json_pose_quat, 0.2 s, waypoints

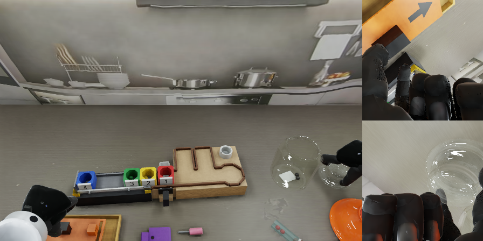R 556 -483 39, -1 1 -100, -98 -20 1, 55, tips -33 -118 180, -34 -192 180, -13 -137 112, 2 -131 102, 13 -132 90. L 364 269 88, 6 -1 -100, 100 6 6, 33, tips -3 130 184, -4 177 182, 2 139 117, 13 138 107, 27 128 86. Camera 73 -8 682, 73 0 -68, 1 -100 1
{"right": {"position": [0.556, -0.483, 0.039], "rotation": [0.001, -0.775, 0.632, 0.005], "gripper": 0.055, "thumb": [-0.033, -0.118, 0.180], "index": [-0.034, -0.192, 0.180], "middle": [-0.013, -0.137, 0.112], "ring": [0.002, -0.131, 0.102], "little": [0.013, -0.132, 0.090]}, "left": {"position": [0.364, 0.269, 0.088], "rotation": [0.023, 0.686, 0.727, 0.017], "gripper": 0.033, "thumb": [-0.003, 0.130, 0.184], "index": [-0.004, 0.177, 0.182], "middle": [0.002, 0.139, 0.117], "ring": [0.013, 0.138, 0.107], "little": [0.027, 0.128, 0.086]}}

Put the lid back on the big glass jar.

{"right": {"position": [0.555, -0.485, 0.040], "rotation": [0.000, -0.773, 0.635, 0.005], "gripper": 0.010}, "left": {"gripper": 0.034}}
